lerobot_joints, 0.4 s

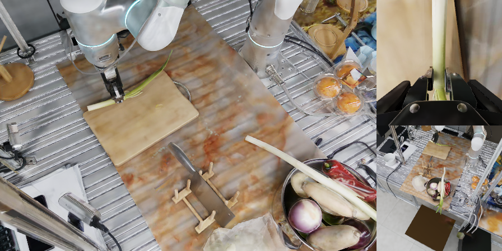R joints 4 -25 0 119 0 53 9, 539 -61 64, -1 0 -100, -7 -100 0, 18. Camera 623 546 990, -24 -39 -89, -88 48 2
{"j1.pos": 4.5, "j2.pos": -24.5, "j3.pos": 0.3, "j4.pos": 119.1, "j5.pos": -0.3, "j6.pos": 53.0, "j7.pos": 9.3, "grip.pos": 18}

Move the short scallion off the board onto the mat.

{"j1.pos": -6.8, "j2.pos": -30.5, "j3.pos": -0.1, "j4.pos": 110.4, "j5.pos": 0.0, "j6.pos": 50.7, "j7.pos": 6.1, "grip.pos": 0}
